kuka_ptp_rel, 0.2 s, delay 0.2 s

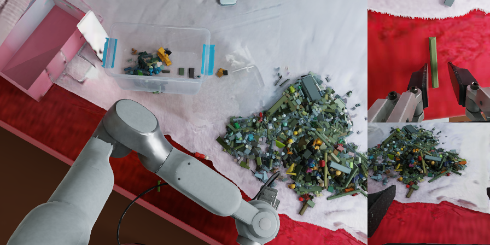R joints -114 78 74 134 19 -31 -40, 305 -335 228, 80 20 -57, 25 -97 1, 100. L joints 6 -81 73 -94 -139 -10 -66, 293 -137 7, 8 -17 -98, 9 -98 18, 23. Camera 125 25 1274, 25 14 -96, 48 -88 0

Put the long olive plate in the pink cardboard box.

L: PTP_REL {A1 0.12, A2 -0.08, A3 0.12, A4 0.29, A5 0.08, A6 0.07, A7 0.18}
L: GRIP(0.0)
